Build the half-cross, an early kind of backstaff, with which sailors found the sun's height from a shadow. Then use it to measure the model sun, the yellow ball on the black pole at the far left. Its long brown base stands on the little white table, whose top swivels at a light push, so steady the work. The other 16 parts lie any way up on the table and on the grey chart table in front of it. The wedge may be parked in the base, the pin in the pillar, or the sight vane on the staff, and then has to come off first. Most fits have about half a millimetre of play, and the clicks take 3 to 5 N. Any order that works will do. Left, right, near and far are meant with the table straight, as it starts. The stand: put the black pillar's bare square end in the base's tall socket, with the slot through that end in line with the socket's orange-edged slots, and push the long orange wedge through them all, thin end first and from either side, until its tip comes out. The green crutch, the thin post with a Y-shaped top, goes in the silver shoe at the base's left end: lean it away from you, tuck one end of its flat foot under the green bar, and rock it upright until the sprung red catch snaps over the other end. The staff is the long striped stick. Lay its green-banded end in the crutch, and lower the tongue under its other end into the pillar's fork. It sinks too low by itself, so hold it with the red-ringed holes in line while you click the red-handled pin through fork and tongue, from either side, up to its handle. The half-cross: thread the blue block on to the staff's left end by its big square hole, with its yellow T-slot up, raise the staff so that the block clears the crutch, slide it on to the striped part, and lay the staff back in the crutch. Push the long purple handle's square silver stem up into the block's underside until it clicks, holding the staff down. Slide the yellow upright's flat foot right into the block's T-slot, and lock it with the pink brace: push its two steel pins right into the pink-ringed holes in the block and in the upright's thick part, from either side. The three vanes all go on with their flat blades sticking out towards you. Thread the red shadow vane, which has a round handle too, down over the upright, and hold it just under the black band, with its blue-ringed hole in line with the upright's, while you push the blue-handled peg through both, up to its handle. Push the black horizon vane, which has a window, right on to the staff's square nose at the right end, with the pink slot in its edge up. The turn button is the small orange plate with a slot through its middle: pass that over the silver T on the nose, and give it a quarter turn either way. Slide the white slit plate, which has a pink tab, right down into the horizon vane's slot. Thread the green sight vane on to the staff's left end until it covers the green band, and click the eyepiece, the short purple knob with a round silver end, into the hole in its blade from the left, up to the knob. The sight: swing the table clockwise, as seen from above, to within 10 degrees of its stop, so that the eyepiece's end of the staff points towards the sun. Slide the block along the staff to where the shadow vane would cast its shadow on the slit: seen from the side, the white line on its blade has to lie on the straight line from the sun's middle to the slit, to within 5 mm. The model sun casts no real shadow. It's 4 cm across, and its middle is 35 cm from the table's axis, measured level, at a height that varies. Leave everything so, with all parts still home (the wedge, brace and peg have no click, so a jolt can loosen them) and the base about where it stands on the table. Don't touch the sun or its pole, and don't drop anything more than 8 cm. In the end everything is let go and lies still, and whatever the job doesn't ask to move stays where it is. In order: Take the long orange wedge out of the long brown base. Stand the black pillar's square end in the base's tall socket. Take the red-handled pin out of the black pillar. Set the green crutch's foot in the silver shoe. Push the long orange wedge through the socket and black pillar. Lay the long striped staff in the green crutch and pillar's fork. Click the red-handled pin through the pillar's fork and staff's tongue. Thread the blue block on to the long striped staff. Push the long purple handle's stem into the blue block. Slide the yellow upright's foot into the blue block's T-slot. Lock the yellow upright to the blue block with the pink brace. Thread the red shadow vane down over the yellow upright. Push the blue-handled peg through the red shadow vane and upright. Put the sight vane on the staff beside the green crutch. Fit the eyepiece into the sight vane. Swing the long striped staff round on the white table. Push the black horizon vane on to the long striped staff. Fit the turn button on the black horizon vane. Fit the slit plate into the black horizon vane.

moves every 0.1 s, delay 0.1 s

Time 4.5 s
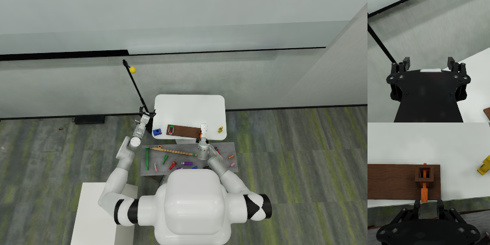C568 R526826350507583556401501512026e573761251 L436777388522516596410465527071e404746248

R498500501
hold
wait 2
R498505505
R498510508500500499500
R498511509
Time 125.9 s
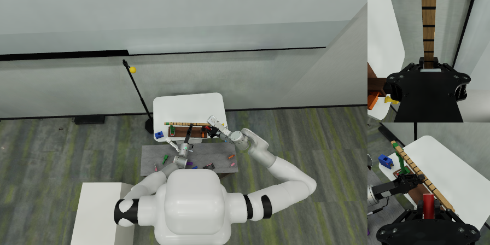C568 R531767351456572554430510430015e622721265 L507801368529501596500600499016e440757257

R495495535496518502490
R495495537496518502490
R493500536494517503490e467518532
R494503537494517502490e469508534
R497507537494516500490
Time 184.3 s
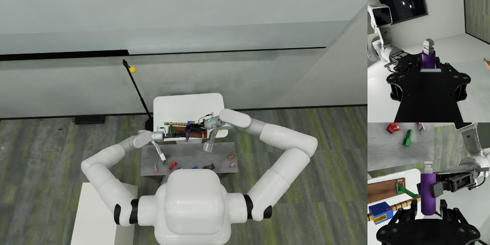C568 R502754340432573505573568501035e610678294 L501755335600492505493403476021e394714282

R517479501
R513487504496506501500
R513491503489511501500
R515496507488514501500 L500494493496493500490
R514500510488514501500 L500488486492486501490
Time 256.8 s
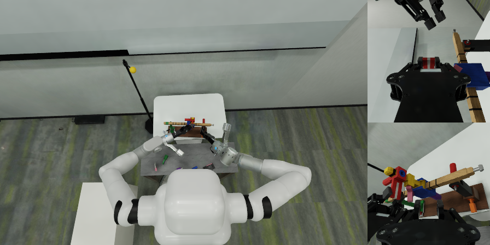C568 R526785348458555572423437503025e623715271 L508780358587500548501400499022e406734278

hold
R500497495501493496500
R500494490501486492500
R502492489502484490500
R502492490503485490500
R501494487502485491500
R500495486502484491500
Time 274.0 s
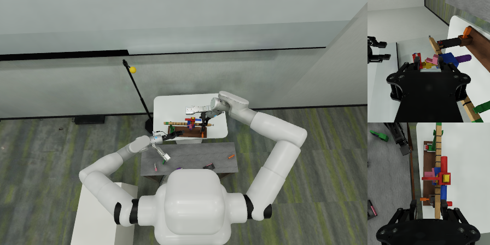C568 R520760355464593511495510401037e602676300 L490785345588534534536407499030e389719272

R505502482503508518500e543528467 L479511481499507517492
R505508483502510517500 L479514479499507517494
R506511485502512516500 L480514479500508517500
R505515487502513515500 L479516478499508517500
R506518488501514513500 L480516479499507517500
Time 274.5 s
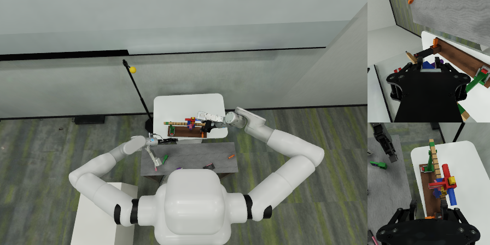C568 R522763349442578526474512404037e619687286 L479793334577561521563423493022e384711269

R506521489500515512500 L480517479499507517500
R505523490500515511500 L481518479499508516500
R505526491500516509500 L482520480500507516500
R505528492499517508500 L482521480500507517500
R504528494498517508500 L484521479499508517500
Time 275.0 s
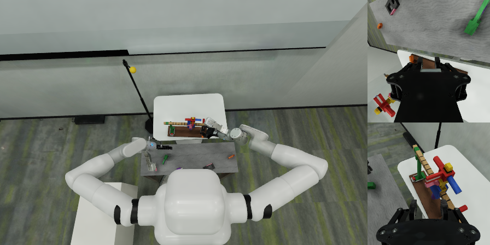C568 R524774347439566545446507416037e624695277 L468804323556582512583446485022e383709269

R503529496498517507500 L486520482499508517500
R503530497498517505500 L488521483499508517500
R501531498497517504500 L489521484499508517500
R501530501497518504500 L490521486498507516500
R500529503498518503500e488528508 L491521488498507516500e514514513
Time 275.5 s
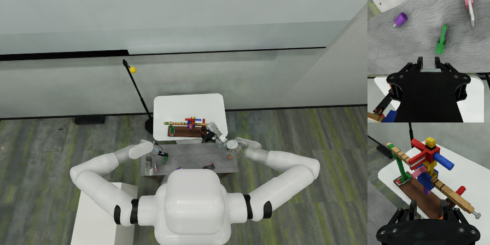C568 R527788348451562562421499438037e622705279 L462815315529596503593473474022e387711274

R500529504497518502500e486530508 L492522491499508517500e518516516
R499530505496518502500 L496522491499507517500
R499529508496518501500 L497518494499506513500
R498527510497518501500 L498514495499505510500
R497526512497518500500 L498508498499502506500
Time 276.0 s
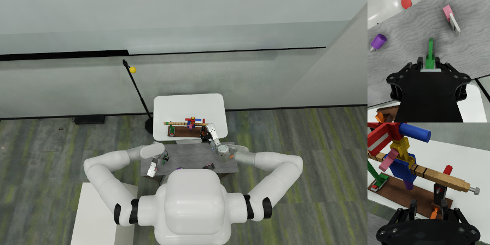C568 R528802353473564572405496468037e613717284 L458824312503600501593497463022e395716281

R497525511496516499500 L500503498
R496515508498510500500 L498502499
R497511508498508500500 L499501499
R500511509498509499500 L498501499
R499509510498509499500
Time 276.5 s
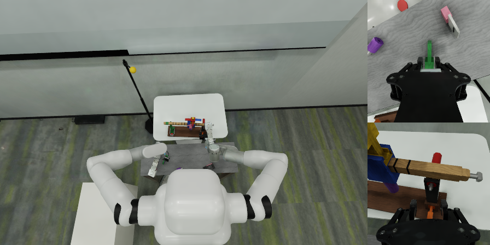C568 R528811358490568572401497488037e604726288 L459824312502600500593498462022e397717283

R498508507498507499500
R499506506499505499500
R499505505499505500500
R500505506499505500500
R500504506499505499500
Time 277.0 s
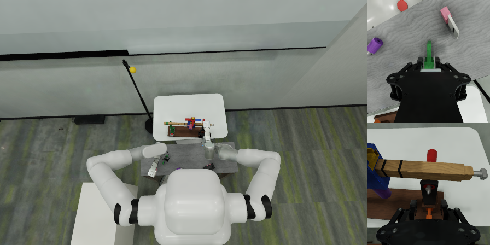C568 R528815360498571571400499498037e598729291 L459825312502600500593498462022e397717283

R500504506499505499500
R499502504500503500500
R499501502
hold
hold
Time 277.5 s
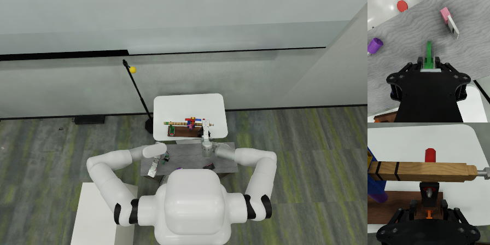C568 R528816361501571570400500502037e595731292 L459825312502600500593498463022e397718283

R501499501
R501498501
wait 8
R501505506500501500500 L501507500
R501510510499502499500 L501513501501501501500
R500511509 L502514500
R497507504 L502508499
R499507503 L501506499
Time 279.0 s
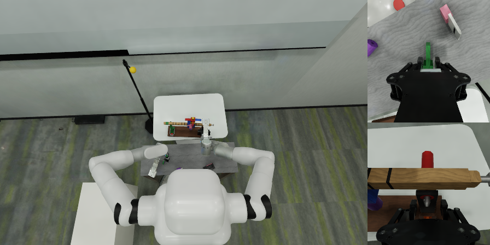C568 R529819365504571570400501504037e593732292 L458829312500600500592500462022e399719283

R499507504 L502506500
R499508504 L502507500499500501500
R499506503 L502506500
R499506502 L501506500
R499507503 L501507499
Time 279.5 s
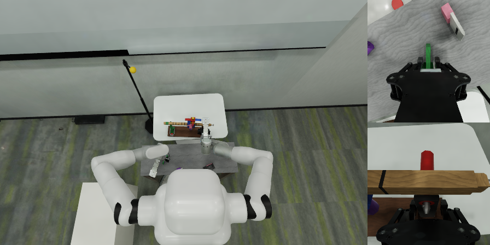C568 R529821368503571570400501504037e591733293 L458832312499600500592501462022e400721284

R498506502 L502505499
R498503500500500500463 L502502499500500499478
R498502499500500500463 L502500500501500499478
R499502498499500500475 L501500500500500499488
R500502498499500500477 L502499499500501500493
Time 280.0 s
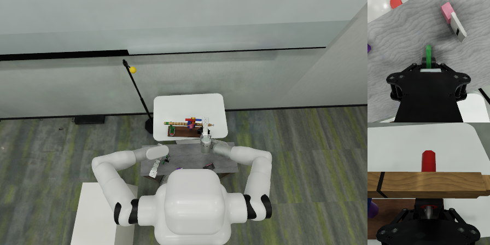C568 R529822368503571570400500505024e590733293 L458834312500600500592500462008e400722284

R500502499499500500476 L501499500500500500493
R500502499500500500476 L501499500500500500493
R500502499 L502499500
R500502498 L502499501
R500502498 L502499501
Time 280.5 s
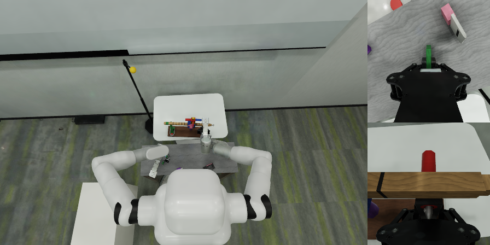C568 R529822368503571570400500505024e590733293 L458834312499600500592501462008e400721284

R500502499 L502499501
R500502499 L502499501
R500502498 L502499501
R500502498
R500502499
R500502499
R500502498
R500502498
R500502499
R500502499
R500502498
R500502498
R500502499
R500502499
R500502498
R500502498
R500502499
R500502499
R500502498
R500502498
R500502499
R500502499
R500502498 L500484501
R500502498 L500468502
R500502499 L494460518500498501493
R500502499 L488460528498496501493
R500502498 L485468536499495502493
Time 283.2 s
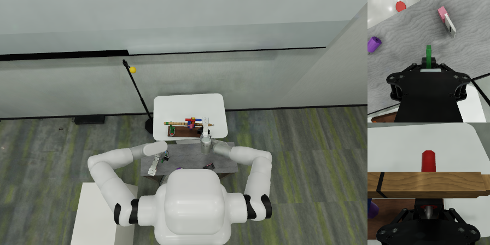C568 R529822368503571570400500505024e590733293 L457819316499600497593499464008e398716285

R500502498 L484477536499495502493
R500502499 L486483532498495502493
R500502499 L486485534499494502493
R500502498 L487486535500494502493
R500502498 L486487534501494502493
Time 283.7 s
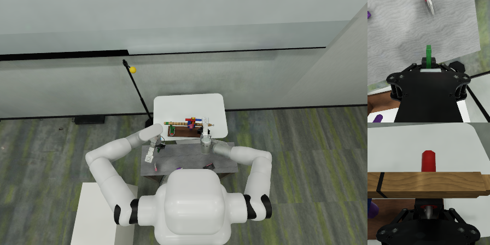C568 R529822368503571570400500505024e590733293 L450810332497600493596501473008e400709290

R500502499 L487488534501494501493e509486512
R500502499 L488489535501493500493e511486513
R500502498 L486490535501493501493
R500502498 L488492534502493501493
R500502499 L492492535503492500493
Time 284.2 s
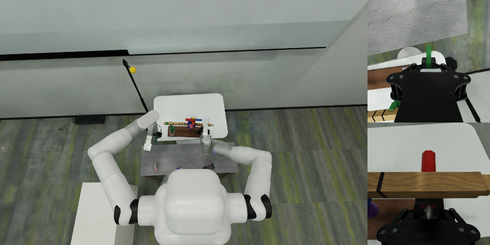C568 R529822368503571570400500505024e590733293 L445805349498600495599502484008e405704296

R500502499 L494491535503492499493
R500502498 L501492531503493499493
R500502498 L507495525503495499493e517493511
R500502499 L510497519503496499493e516492510
R500502499 L503497515502497501493
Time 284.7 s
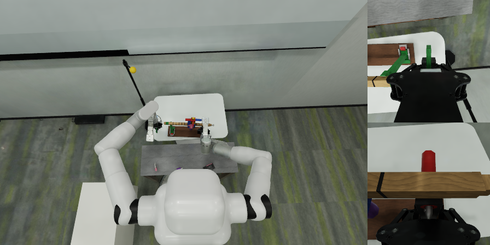C568 R529822368503571570400500505024e590733293 L448801363501600500600499494008e412703300

R500502498 L501499508
R500502498 L503500503
R500502499 L505501500
R500502499 L506501500
R500502498 L505501500
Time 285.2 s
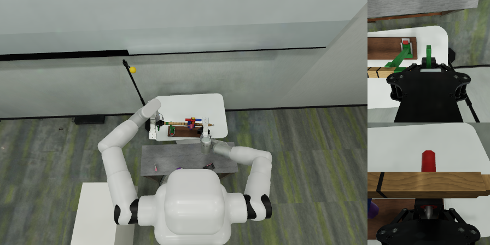C568 R529822368503571570400500505024e590733293 L451801365501600500600499495008e416702303

R500502498 L505502500e506493504
R500502499 L505502500e507492504
R500502499 L501500501
R500502498 L499501500
R500502498 L498501500
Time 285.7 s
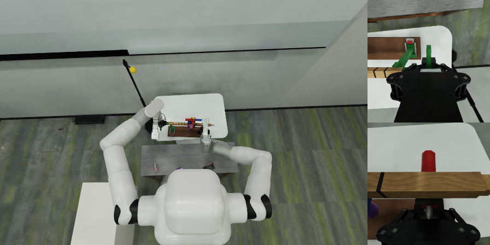C568 R529822368503571570400500505024e590733293 L454801365501600500600499495008e418700304

R500502499 L498501500
R500502499 L498501500
R500502498 L498501500
R500502498 L497501500
R500502499 L497501500
R500502499 L498501500
R500502498
R500502498
R500502499
R500502499
R500502498
R500502498
R500502499
R500502499
R500502498
R500502498
R500502499
R500502499
R500502498
R500502498
R500502499
R500502499
R500502498
R500502498 L502501499501499500493
R500502499 L503501498502499500493
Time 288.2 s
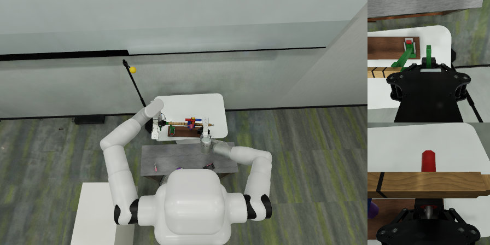C568 R529822368503571570400500505024e590733293 L453801365500600501600500496008e418700304

R500502499 L505501497
R500502498 L505500498
R500502498 L506500499
R500502499 L506500499
R500502499 L505500499
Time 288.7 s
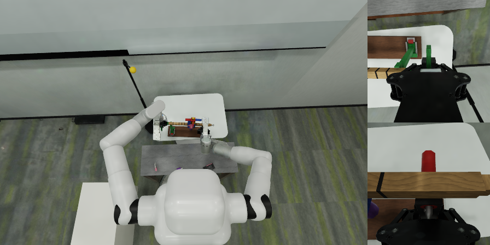C568 R529822368503571570400500505024e590733293 L456801364500600502600500497008e418700304

R500502498 L504500500
R500502498 L504500500e504494503
R500502499 L504500499e504493503
R500502499 L504499500
R500502498 L507499500
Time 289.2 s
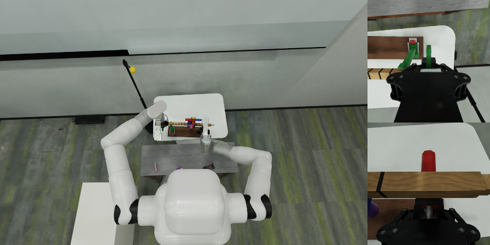C568 R529822368503571570400500505024e590733293 L457802364500600502600501497008e420699305

R500502498 L507499500
R499502498 L509499499
R499502498 L512499498
R499502498 L512499498
R499502498 L508500499
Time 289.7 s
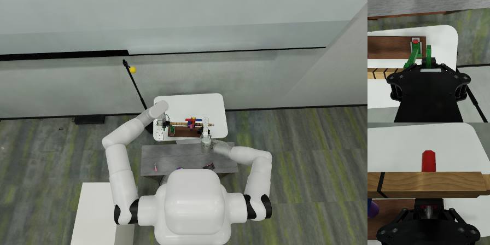C568 R529822368504571570400500505024e590733293 L460802364500600502600500497008e421699305

R499502498 L508500500
R499502498 L508499500
R499501499 L507499500
R500501499 L507499500
L505499500
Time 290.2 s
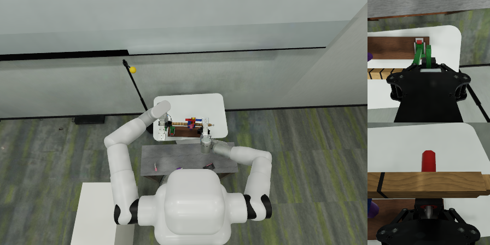C568 R529822368504571570400500505024e590733293 L463802364499600502600501496008e423699306

L503499500
hold
hold
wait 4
L500500500500500499515
L500500500500500499515
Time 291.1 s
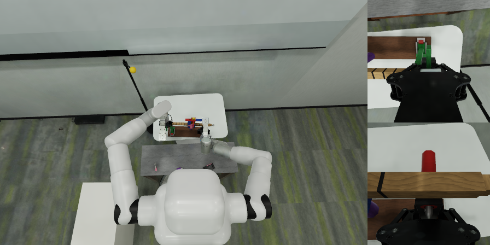C568 R529822368504571570400500505024e590733293 L464801364500600502600500497009e423699306

L500500500500500500512
hold
hold
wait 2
L500484499
L500468499
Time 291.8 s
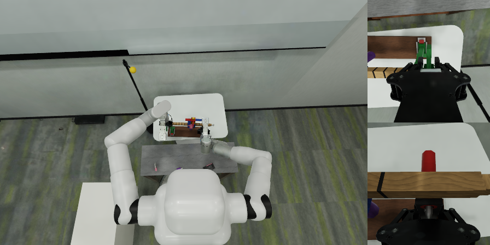C568 R529822368504571570400500505024e590733293 L464800363500600501600500497021e422698306

L500468501500492498500
L501478499498485496500
L499487493497483496500
L500490490497482495500
L501494484497482495513
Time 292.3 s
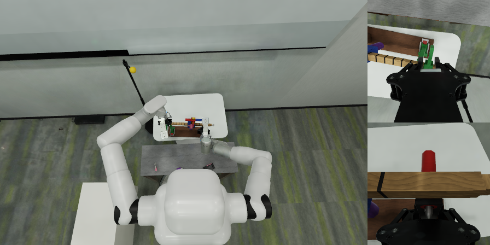C568 R529822368504571570400500505024e590733293 L465790360507600498597494522021e416692304

L502496482497483495513
L503499477497483495509e481492490
L503502475497483495500e480492489
L501505471497483496500
L502507469496483496500
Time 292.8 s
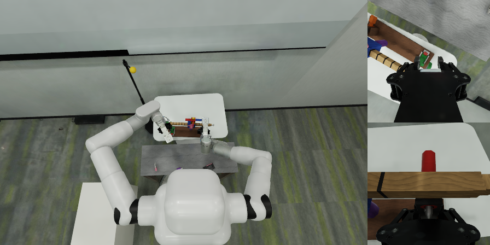C568 R529822368504571570400500505024e590733293 L466790349517599497584487553034e406691298

L504510466496483495500
L505513464496483495500
L505515463496483495500
L505515463496484495500
L502511474497490497500
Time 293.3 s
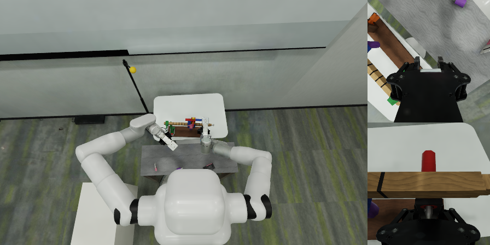C568 R529822368504571570400500505024e590733293 L469796332527596498562485577034e396694290

L503512475497490497500
L505514472498486496500
L503512475497490497500
L503513474497490497500
L505515473498485496500
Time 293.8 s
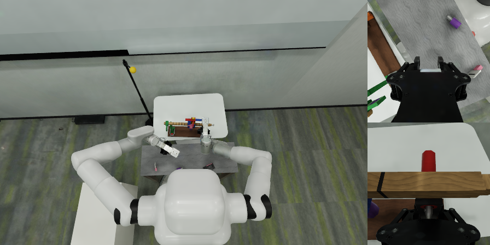C568 R529822368504571570400500505024e590733293 L470801321532595501544484588034e390699283

L504513474497490497500
L504514475497490497500
L505517474497484496500e491517481
L503513477497489497500e493514484
L505513479497490496500
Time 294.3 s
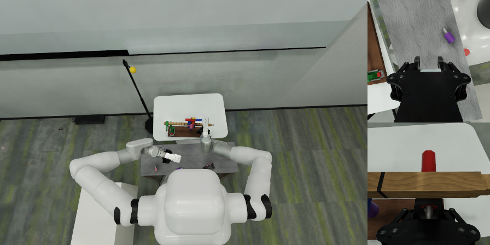C568 R529822368504571570400500505024e590733293 L473809308537593503523488597034e386705276

L507516479498485495500
L506522471496482495500
L507521473496483495500
L504513484497490497500
L503512487497490498500
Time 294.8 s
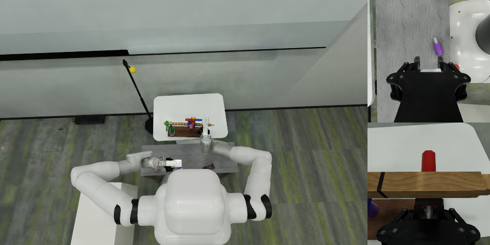C568 R529822368504571570400500505024e590733293 L476817298543590509496491600034e385712270

L504512492498487497500
L503514488497489497500
L504511493498490497500
L504510496499491498500
L504509496499493498500
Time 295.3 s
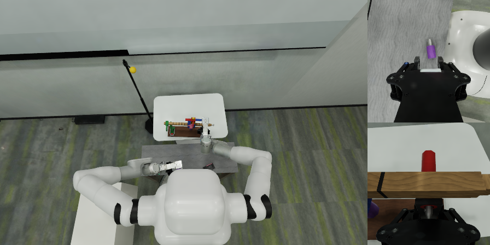C568 R529822368504571570400500505024e590733293 L478823295545588515476495597034e385717267

L503507497499493498500
L502506498499494498500
L502506499499494498500
L502507500499493498500
L502506500499494499500
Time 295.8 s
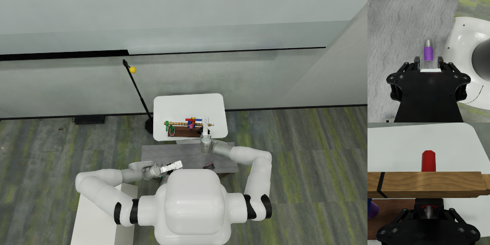C568 R529822368504571570400500505024e590733293 L480826294546587519465498594034e386720265

L501503500
hold
hold
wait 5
L503506502500499500500
L505511503499498499500
